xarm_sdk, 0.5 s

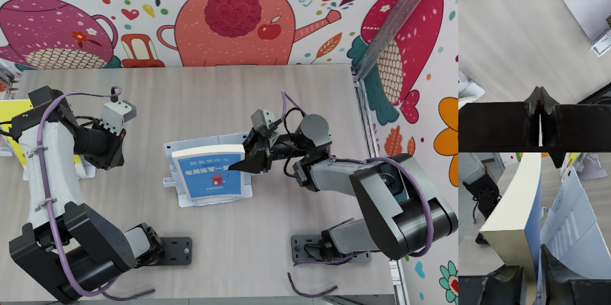R 193 27 158, -14 99 1, 96 14 -23, 14. L 213 299 134, 24 -34 -91, -56 -81 15, 0. Camera -23 28 810, 35 0 -94, -2 -100 -1
right.set_servo_cartesian([192.7, 27.1, 158.2, -87.3, -76.9, 5.4])
right.set_gripper_position(134)
left.set_servo_cartesian([212.8, 298.7, 133.5, 170.4, -22.9, -31.1])
left.set_gripper_position(0)

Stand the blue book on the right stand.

right.set_servo_cartesian([230.7, 32.4, 245.1, -90.4, -72.8, 8.1])
right.set_gripper_position(0)
left.set_servo_cartesian([212.8, 298.5, 133.7, 170.4, -22.9, -31.1])
